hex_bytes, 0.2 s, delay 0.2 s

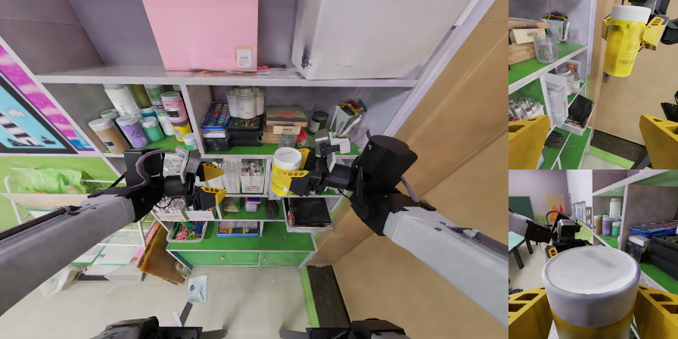R 84 231 268, -95 0 30, 30 0 95, 65. L -92 297 275, 96 11 25, 26 -12 -96, 84. Camera 610, 1 67 74, 100 -1 0

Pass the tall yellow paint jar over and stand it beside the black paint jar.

81A8C87816E27F97FE7257E96DB7448F27C87FD3A2
